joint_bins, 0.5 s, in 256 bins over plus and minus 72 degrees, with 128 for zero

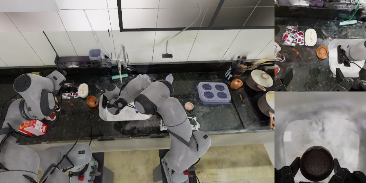R joints 34 47 9 -107 -15 152 -36, 448 114 -80, 0 0 -100, 100 -3 0, 71. L joints 4 -61 6 -160 -2 125 7, 354 350 380, 45 -7 -89, 0 -100 8, 88. Camera -146 -29 1158, 53 -4 -85, -5 -100 1

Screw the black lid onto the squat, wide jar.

97 111 152 101 140 146 108 88 118 141 136 132 116 125 130 255
